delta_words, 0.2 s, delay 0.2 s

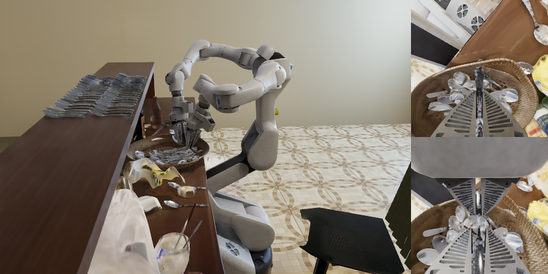R -120 677 1784, 11 96 -26, -70 -11 -71, 27. L -83 687 1747, -31 93 17, -69 -10 -72, 10. Camera 814, 0 34 94, 100 0 0

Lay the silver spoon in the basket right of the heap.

R right 2 down 12 near 3 tipaway 0 close 6 L close 6
